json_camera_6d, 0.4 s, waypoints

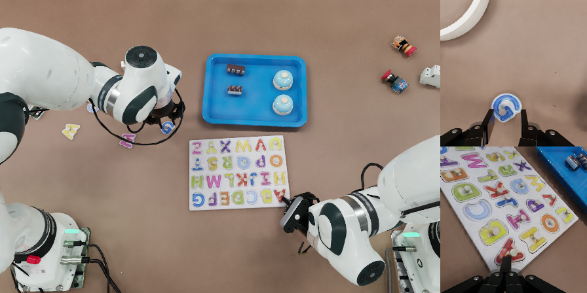R 194 159 1026, -32 -30 90, 53 -85 -9, 0. L -168 -75 1105, 3 35 93, 96 -26 7, 36. Camera 1043, -3 -35 -93
{"right": {"position": [0.194, 0.159, 1.026], "rotation": [-0.788, -0.443, -0.428, 0.525, -0.846, -0.090], "gripper": 0.000}, "left": {"position": [-0.168, -0.075, 1.105], "rotation": [-0.268, -0.899, 0.348, 0.963, -0.259, 0.072], "gripper": 0.036}}

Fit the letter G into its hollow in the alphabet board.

{"right": {"position": [0.199, 0.167, 1.036], "rotation": [-0.788, -0.447, -0.423, 0.524, -0.848, -0.081], "gripper": 0.000}, "left": {"position": [-0.175, -0.069, 1.109], "rotation": [-0.365, -0.867, 0.339, 0.931, -0.349, 0.107], "gripper": 0.036}}
